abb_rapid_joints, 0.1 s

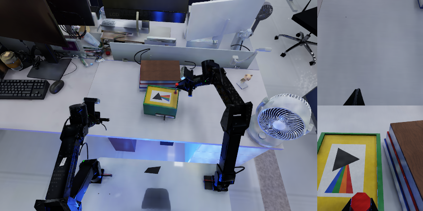R joints 9 121 108 -51 -56 -61, 456 -83 178, 9 85 -52, 99 -11 -1, 16. L joints 9 45 39 -36 6 7, 263 321 156, 70 0 -71, -1 -100 -1, 0. Camera -137 9 932, 52 1 -85, 5 -100 2
T_ROB_R: MoveAbsJ [8.5,120.6,108.3,-50.7,-56.1,-60.7], vmax, fine, tool0;
T_ROB_R: g_MoveTo 15.6;
T_ROB_L: MoveAbsJ [9.5,45.4,38.7,-36.3,5.8,7.2], vmax, fine, tool0;
T_ROB_L: g_MoveTo 0.0;

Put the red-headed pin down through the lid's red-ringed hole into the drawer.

T_ROB_R: MoveAbsJ [8.5,120.7,106.8,-48.9,-55.8,-60.8], vmax, fine, tool0;
T_ROB_R: g_MoveTo 0.0;
